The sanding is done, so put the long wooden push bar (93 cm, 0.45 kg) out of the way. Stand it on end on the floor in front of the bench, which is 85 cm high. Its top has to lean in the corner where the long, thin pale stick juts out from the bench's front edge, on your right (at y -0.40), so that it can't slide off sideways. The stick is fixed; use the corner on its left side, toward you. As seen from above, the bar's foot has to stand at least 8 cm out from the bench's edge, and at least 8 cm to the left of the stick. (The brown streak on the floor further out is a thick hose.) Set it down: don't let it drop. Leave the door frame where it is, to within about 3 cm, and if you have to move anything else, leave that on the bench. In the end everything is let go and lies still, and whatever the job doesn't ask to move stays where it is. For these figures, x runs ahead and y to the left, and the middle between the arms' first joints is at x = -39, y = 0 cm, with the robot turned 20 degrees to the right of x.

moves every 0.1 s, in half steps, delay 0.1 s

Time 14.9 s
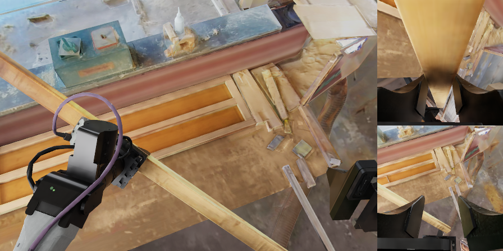C562 R556607288497538592600502503061 L470664315517573567564441549040

L573426550569524508490
L581422548571524505490
L588420543570524501490
L588418543572522496490
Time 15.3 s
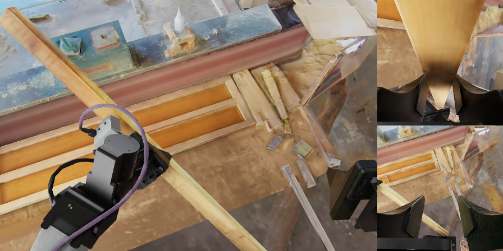C562 R556607288497538592600502503061 L483663313529560575575437522040

L561414548561510491490
L564414544561510490490
L571412540563512489490
L561420537555508487490
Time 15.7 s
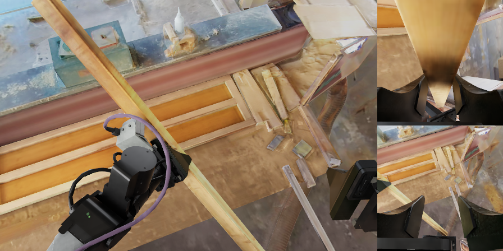C562 R556607288497538592600502503061 L493661313540548578577436500040

L569422530555512486490
L575424529556512483490
L566424533551508481490
L576430526549512482490
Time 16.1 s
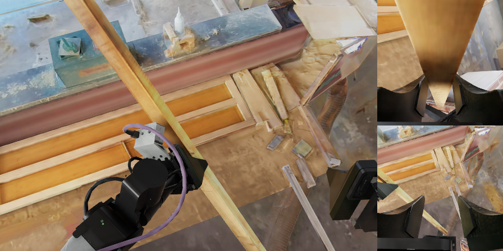C562 R556607288497538592600502503061 L501661311549539578576437483040

L582434524551516481490
L571436524546512481490
L580440514547516482490
L585442510549520482490
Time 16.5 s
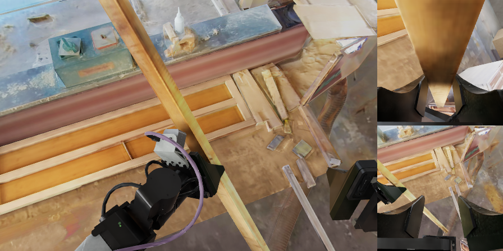C562 R556607288497538592600502503061 L512663309559531574573440466040

L577436513545516479490
L581446507546520481490
L583450502546524481490
L578446504545520479490
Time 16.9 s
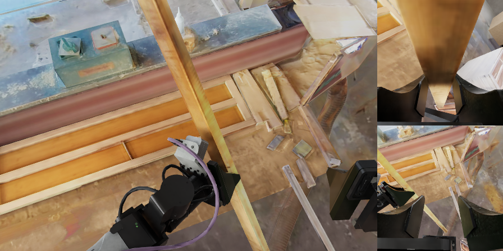C562 R556607288497538592600502503061 L520665306569525568568445452040

L580456499544524481490
L581462496546526481490
L572458500543522479490
L572468496542526482490
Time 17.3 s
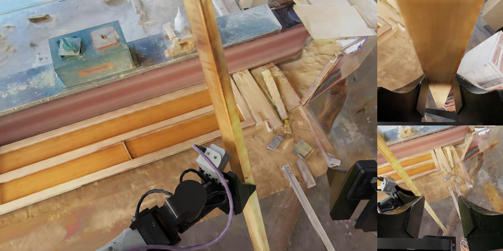C562 R556607288497538592600502503061 L532672302580521556559453434040

L575474492543528484490
L568468497542524482490
L569478495542528482490
L569482495542530482490
